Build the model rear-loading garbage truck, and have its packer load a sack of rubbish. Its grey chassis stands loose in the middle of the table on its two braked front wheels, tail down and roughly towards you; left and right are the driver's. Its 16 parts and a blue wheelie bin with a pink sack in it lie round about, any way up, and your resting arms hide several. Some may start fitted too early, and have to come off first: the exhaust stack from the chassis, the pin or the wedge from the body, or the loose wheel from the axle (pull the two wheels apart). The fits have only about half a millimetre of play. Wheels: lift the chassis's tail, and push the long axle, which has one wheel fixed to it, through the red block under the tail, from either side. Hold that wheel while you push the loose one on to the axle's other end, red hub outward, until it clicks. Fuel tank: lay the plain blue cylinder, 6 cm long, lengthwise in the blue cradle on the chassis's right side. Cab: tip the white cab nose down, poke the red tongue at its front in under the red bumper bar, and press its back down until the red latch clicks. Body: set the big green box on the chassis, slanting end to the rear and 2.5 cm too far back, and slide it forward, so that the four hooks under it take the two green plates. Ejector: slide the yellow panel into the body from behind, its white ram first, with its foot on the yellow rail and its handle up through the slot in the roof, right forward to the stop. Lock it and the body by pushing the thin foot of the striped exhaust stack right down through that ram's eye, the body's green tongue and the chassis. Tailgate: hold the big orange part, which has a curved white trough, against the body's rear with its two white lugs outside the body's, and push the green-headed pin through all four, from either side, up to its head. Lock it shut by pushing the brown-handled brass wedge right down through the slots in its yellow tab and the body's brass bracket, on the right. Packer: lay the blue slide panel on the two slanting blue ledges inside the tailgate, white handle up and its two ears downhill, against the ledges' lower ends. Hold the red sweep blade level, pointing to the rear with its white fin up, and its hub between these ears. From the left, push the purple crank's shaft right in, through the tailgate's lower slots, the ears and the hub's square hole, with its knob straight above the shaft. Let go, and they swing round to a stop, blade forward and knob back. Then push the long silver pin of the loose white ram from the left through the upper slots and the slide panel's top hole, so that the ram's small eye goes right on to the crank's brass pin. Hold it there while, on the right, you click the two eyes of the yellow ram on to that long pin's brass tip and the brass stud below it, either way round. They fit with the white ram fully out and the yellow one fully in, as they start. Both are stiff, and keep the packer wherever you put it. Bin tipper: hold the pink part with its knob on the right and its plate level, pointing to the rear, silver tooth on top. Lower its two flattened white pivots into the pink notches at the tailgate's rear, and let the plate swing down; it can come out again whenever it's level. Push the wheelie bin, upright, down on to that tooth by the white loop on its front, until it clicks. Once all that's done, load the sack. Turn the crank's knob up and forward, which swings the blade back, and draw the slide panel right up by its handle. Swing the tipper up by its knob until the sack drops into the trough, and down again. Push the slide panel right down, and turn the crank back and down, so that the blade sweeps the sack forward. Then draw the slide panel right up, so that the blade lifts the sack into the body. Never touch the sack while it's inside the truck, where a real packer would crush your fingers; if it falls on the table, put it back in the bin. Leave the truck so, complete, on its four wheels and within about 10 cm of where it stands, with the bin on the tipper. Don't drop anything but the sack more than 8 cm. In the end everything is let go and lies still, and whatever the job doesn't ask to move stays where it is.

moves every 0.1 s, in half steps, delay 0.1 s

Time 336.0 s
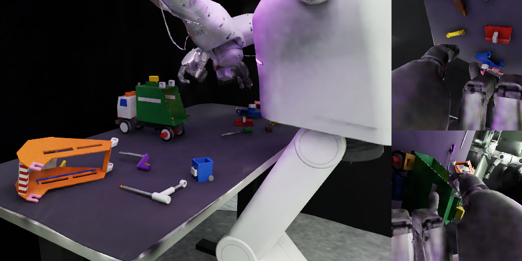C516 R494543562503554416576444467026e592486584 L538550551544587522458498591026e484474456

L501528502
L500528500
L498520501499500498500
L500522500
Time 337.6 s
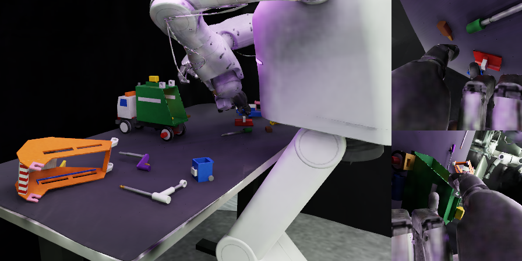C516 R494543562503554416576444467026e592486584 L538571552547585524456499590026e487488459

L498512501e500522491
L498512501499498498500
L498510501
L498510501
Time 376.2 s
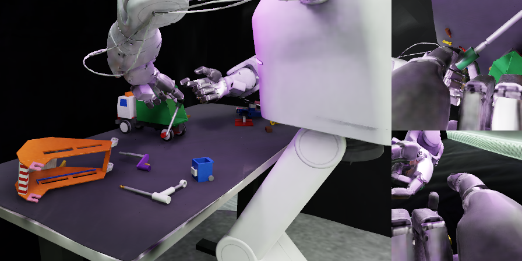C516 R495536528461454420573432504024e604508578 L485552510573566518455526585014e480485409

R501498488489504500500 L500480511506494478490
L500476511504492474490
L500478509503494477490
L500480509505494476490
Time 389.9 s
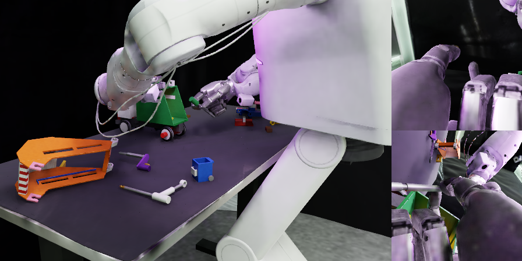C516 R502561526460535415573456447004e606500582 L477528518584473546471550582023e485504410

R505512502513500499498
R509522505522500499498
R510524507524500500498
R504514505513500501498
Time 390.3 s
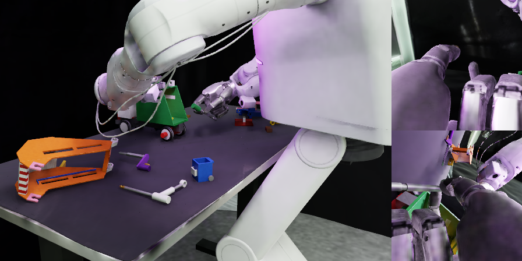C516 R503565527460547421572463442004e606499582 L477528518584473546471550582023e485504410

R503514503515500500498
R506522504522500499498
R508524503523500498498
R505514502513500499498
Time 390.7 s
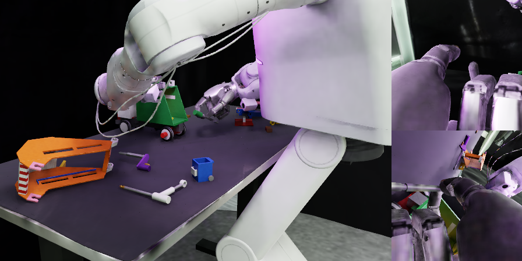C516 R505570528460558429572471437004e605499583 L477528518584473546471550582023e485504410

R505512502513498499498
R508520503518498501498
R505518502518500501498
R505516502517500499498
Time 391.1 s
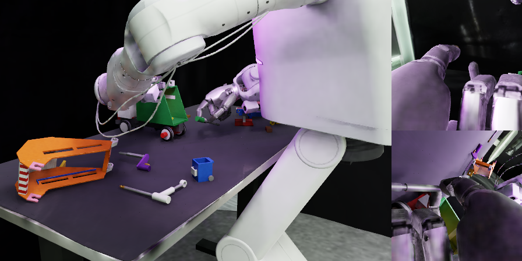C516 R506573529461566436572479434004e604499583 L477528518584473546471550582023e485504410

R505514502515500500498
R505514502513500501498
R505514502513500499498
R503512501511500500498
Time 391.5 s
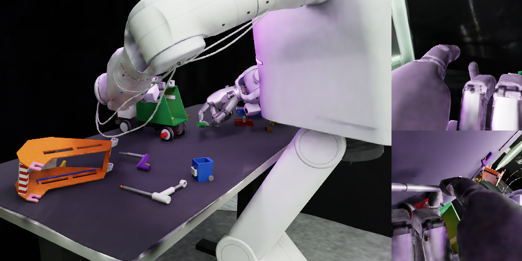C516 R507577530461573443572486432004e602499582 L477528518584473546471550582023e485504410

R503510501509500500498
R503510501509500500498e483492501
R503506501506500499498e483490501
R500504500506500499498
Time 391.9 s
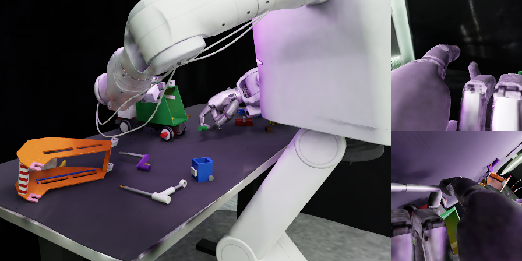C516 R508578530461576448572490432004e600498582 L477528518584473546471550582023e485504410

R503506501506500499498
R502506499506498499498
R501506502506500499498
R503506501506500499498
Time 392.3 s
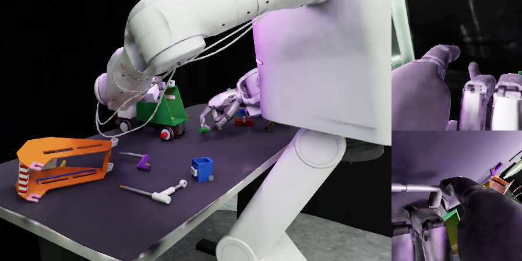C516 R508580531462579452572493431004e599498582 L477528518584473546471550582023e485504410

R503506501507500501498
R502506499507500501498
R502506499
R502506499504500500498
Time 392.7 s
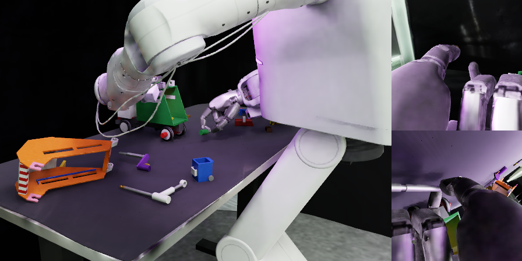C516 R509581531461581455572496431004e597498582 L477528518584473546471550582023e485504410

R503508501506500499498e487494499
R503506501506500499498e485494500
R499504503506500499498
hold
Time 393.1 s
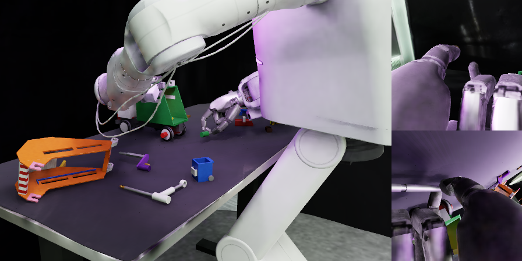C516 R509583531462583459572499431004e596497582 L477528518584473546471550582023e485504410

hold
hold
hold
R500504500
R500506500
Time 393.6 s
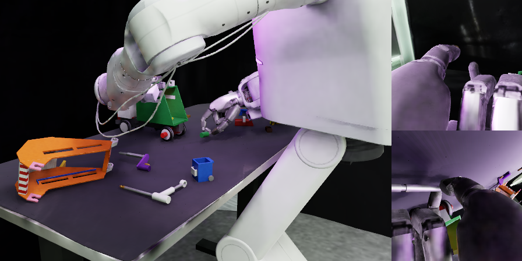C516 R509583531462583460572500431004e595497582 L477528518584473546471550582023e485504410

R501506497
R499506498499500503498
R500508500
R500506500
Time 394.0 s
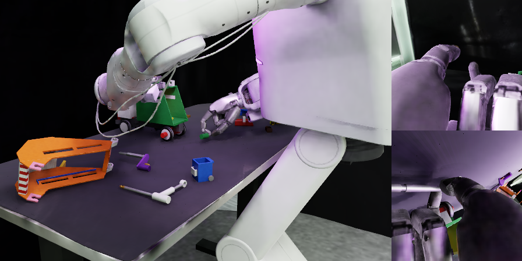C516 R509584531461583459572500431004e595498581 L477528518584473546471550582023e485504410

hold
hold
R499502498
R499504498498502501498
R500506500
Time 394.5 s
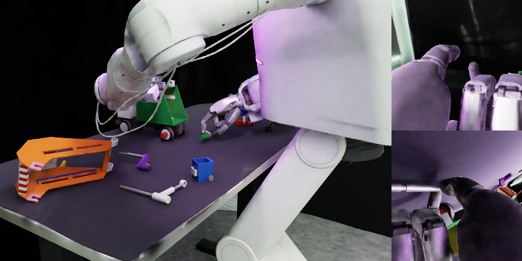C516 R509585531461582459572500430004e595499581 L477528518584473546471550582023e485504410

R500506500
R500504500
R500504500
hold
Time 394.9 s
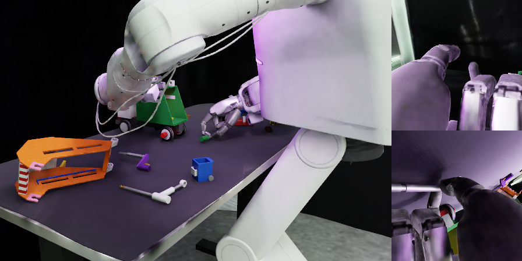C516 R509586531460582459572500430004e595499581 L477528518584473546471550582023e485504410

R500504500
hold
hold
hold
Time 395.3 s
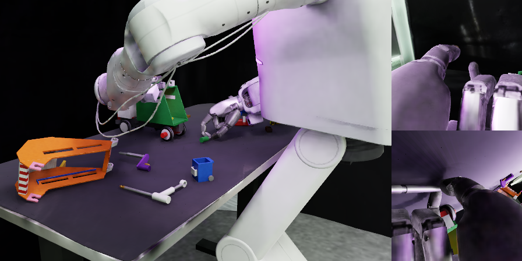C516 R509586531460582459572500430004e595500581 L477528518584473546471550582024e485504410

hold
R500500500500500500515
R500500500500500500515
R500500500500500500509
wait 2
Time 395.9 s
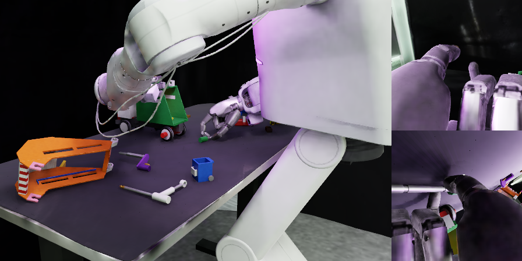C516 R509586531460582459572500430014e595500581 L477528518584473546471550582024e485504410

hold
hold
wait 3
R501498502 L504498489499498498500
R503494503 L510496478
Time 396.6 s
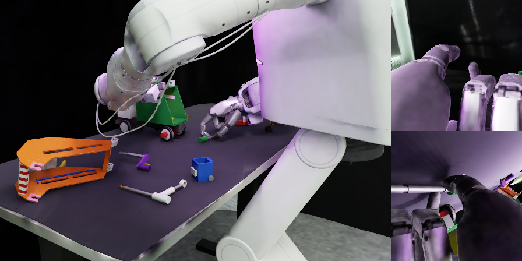C516 R509586531460582459572500430014e595499581 L478528517584472547471550581024e486504408

R504492505 L510498474497496497500
R504492505 L511498475497496497500
R504492505 L510498474498496496500
R504492505 L510498474
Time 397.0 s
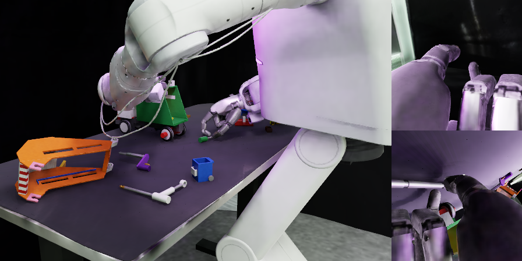C516 R510585532460582459572500430014e596498581 L481527512582471549471552580024e487502402

R504492505 L510498474497496499500
R504494505 L509498481
R503490507499500498500 L506500480497496497500
R504484509 L509500476
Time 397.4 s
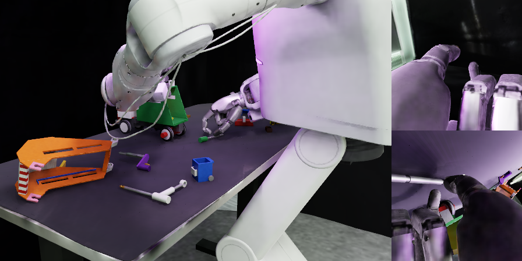C516 R511583533461582459572499430014e597497582 L483526507581471551469554579024e489500396

R503482512497498499500 L510500474498496496500
R503482512 L510498474
R501482513497500499500 L508498474497496497500
R503482512497500497500 L508498474497494497500
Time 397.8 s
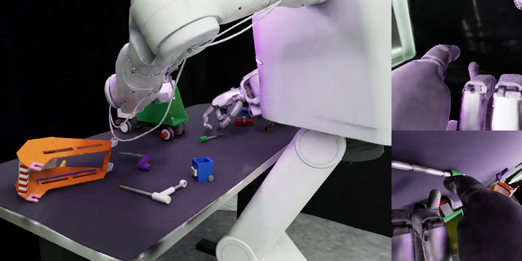C516 R511579535462582457572497431014e600494584 L485526502579470554469556577024e491497391

R503482512 L509500472497494497500
R501486508497498499500 L506500480
R497488508497496497500 L505500481499498498500
R492484512494496496500 L507500475498496496500
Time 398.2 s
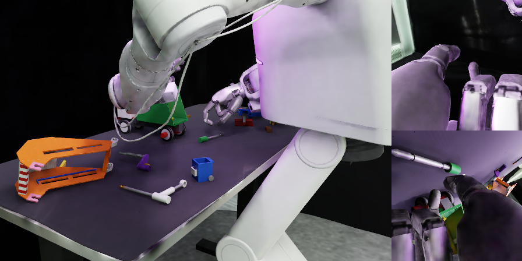C516 R511576537464581454573494432014e602491585 L487526497577469556468557575024e493495385

R489482516494498496500 L505502472497494497500
R491482515494498496500e498480505 L505502472497494497500
R491482515493496494500e498478505 L505502472498496496500
R491482515493496494500 L505500472498496496500
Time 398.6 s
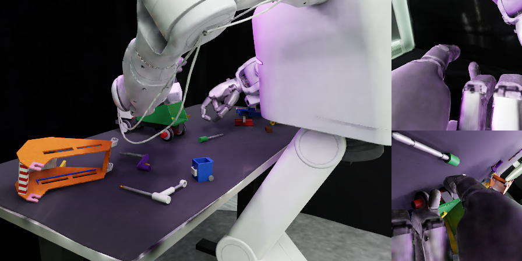C516 R509573540468580449575488435014e603488586 L488526491574468560466559573024e496492381

R491482515492496497500 L505500472497496497500
R491486510495498498500 L502502479
R491486510497498497500 L502502479498496496500
R492484512494496496500 L504502474498494496500
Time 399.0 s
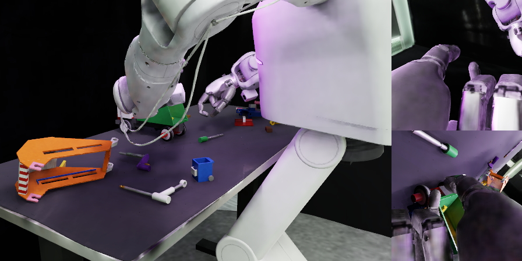C516 R508569542472578445576483437014e603486586 L489526486572468562466561571024e498489377

R491482515491496495500 L500504471497494497500
R491484515493498494500 L500504471497494497500
R491482515494498496500 L500504471498494495500
R490482513494496496500 L500504471498494495500
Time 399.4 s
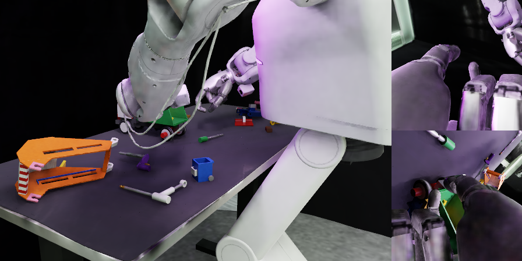C516 R506566545476576440577477440014e603484586 L489527480568467566465564569024e501485373

R490482513493496494500 L502502471497494497500
R493486510494498496500 L502502479
R493486510495498498500 L497504479497496497500
R492484512494496496500 L498506475498496495500
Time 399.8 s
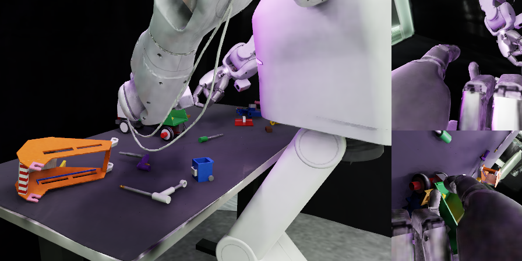C516 R504563547480574436577472443014e603483587 L489528475565467568464566566024e503482371

R490482513493496494500 L497506473498494495500
R490482513491496495500 L497506473497494497500
R490482513492496497500 L496506471497494497500
R490482513494496496500 L496506471496494495500
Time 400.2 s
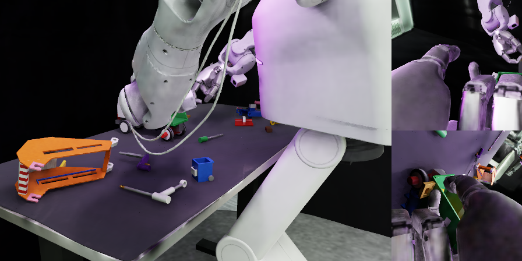C516 R503560550484571432577466446014e602482587 L489529470562467571463568564024e506480369

R490482511494496496500 L497506473496494495500
R492486508494498496500 L497504479
R493488510494498496500 L496504480498496496500
R492484512494496496500 L492508477498494496500
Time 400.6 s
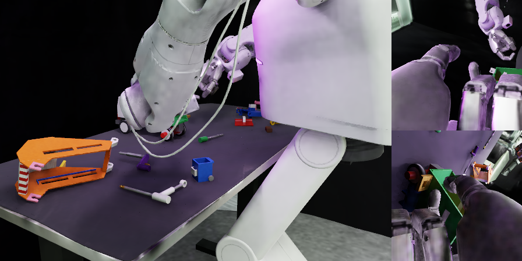C516 R501556552488568428577461450014e600481587 L488530464558467574463571561024e508477367

R492482512494496496500 L490508474497494497500
R490482511493496494500 L492508473496494495500
R490482511491496495500 L490508474498494495500
R490482511492496497500 L490508474498494495500
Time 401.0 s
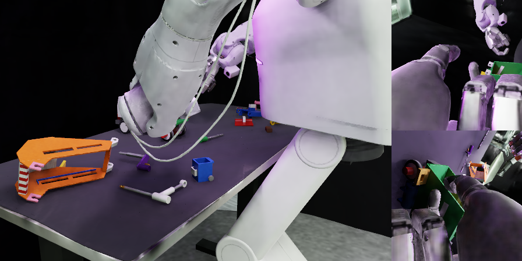C516 R499552555492564424577456455014e598480586 L486532459554466577463573557024e509475366

R492482512494496496500 L491508475496494495500
R493486510494498496500 L494506481
R493486510494498496500 L492508482499496498500
R491484510494496496500 L488510479498494496500
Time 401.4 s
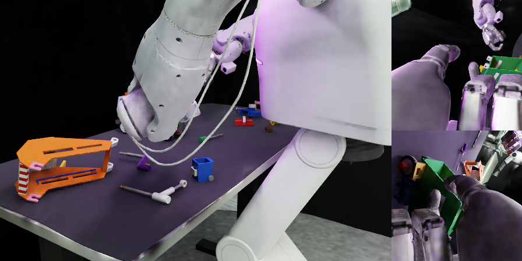C516 R497549557496561421577451459014e595479586 L484533455550466580463575555024e510473365

R490482511494496496500 L486512478496494495500
R491482510494496496500 L486510478496494495500
R490482511491496495500 L488510477496494495500
R490482511491496495500 L486510478497494497500
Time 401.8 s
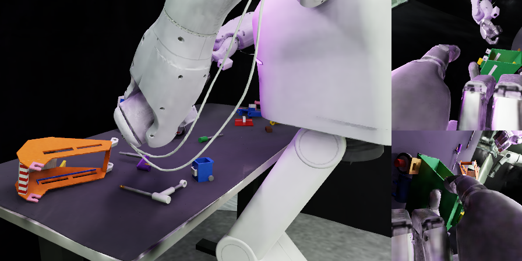C516 R495546560500557418576446463014e592479585 L482535450545467583463577551024e511473365

R491482510494496496500 L486512478497494497500
R493486510495498498500 L490508483
R497494503 L488508483498496496500
L484510483498494495500
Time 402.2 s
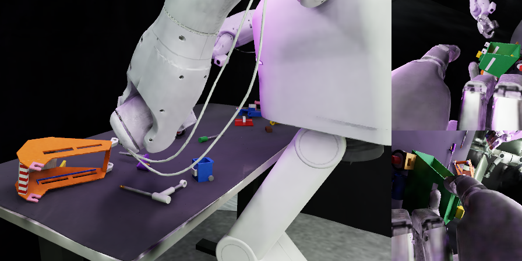C516 R494543562503554416576444467014e589479584 L479537446542468585463579548024e511472364

L484512483498494495500
L483514481497496497500
L483514481497496497500
L484512483498494495500
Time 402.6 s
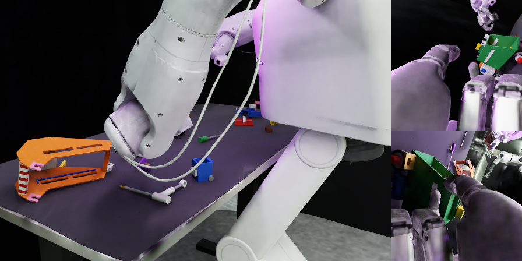C516 R494543562503554416576444467014e589479584 L475540442537469587463581545024e511473365

L484512483498494495500
L487510486
L486510489497496497500
L481512487497496497500
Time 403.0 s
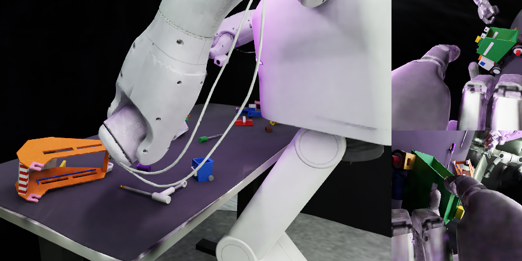C516 R494543562503554416576444467014e589479584 L472542439533469589464583542024e510474365

L480512485498496496500
L481512487498494496500
L481514487497494497500
L481514487497496497500
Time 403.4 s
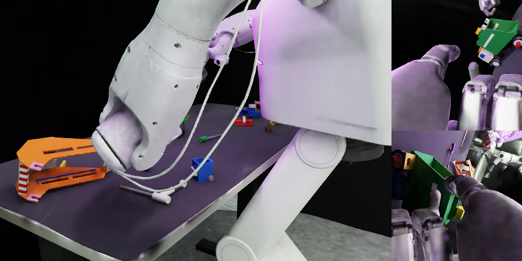C516 R494543562503554416576444467014e589479584 L467545436529470591464585539024e509475366

L481514487498496495500
L484510489
L485510491499496498500
L480512489497496497500
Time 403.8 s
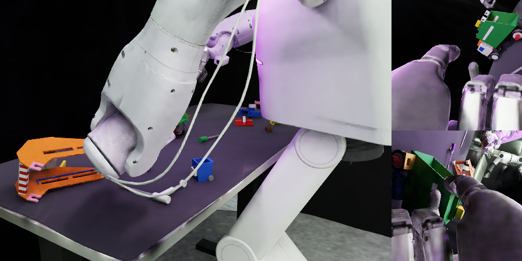C516 R494543562503554416576444467014e589479584 L464547433526471592465586537024e508477366

L478514490497496497500
L478512490498496496500
L478514490498496496500
L478514490497496497500
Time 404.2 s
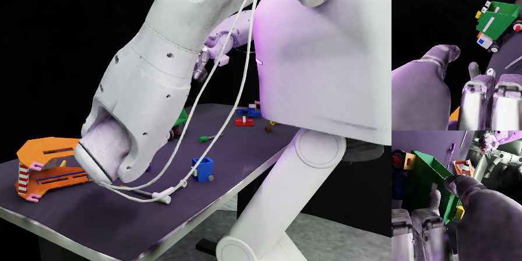C516 R494543562503554416576444467014e589479584 L459550431522472593466588534024e507479367

L480514489498496496500
L483510492
L485510496499496498500
L480512494497496497500
